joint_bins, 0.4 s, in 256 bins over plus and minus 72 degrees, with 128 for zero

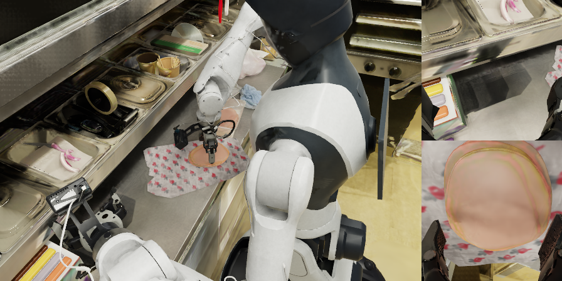R joints -147 73 147 -112 45 42 48, 301 -42 25, 1 1 -100, 59 -81 0, 108. L joints 92 -55 -152 -121 0 -28 -80, 357 448 284, 88 -38 -27, -38 -92 5, 120. Camera -47 676 843, 31 -65 -69, -90 -43 0

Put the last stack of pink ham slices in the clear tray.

129 132 123 130 133 125 123 140 128 128 128 128 128 128 128 255
